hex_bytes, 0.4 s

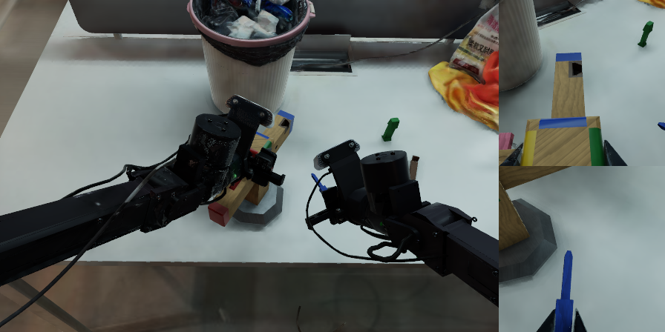R 154 591 364, -32 70 64, 90 0 44, 10. L 19 526 422, 45 48 75, 86 -1 -51, 48. Camera 716, 2 81 58, 100 -2 0

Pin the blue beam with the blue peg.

8C77138358627F27A3FFF8007FE8006D47F58999E2
